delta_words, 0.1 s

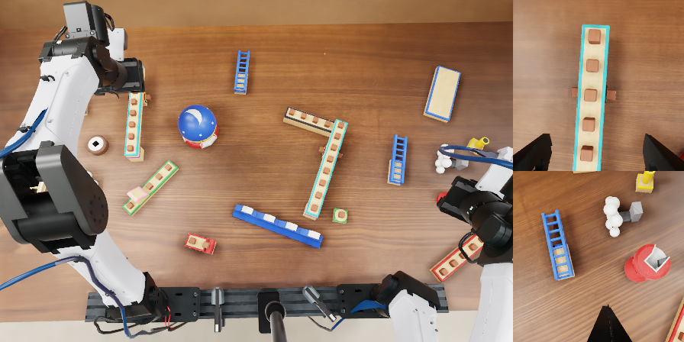R 390 587 148, 26 82 51, 89 -1 -45, 0. L -297 643 421, -8 91 42, 99 4 11, 56. Camera 780, 0 95 30, 100 0 0

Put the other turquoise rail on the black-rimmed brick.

R right 0 L left 5 down 18 away 14 tipnear 2 cw 2 tipright 1 close 1
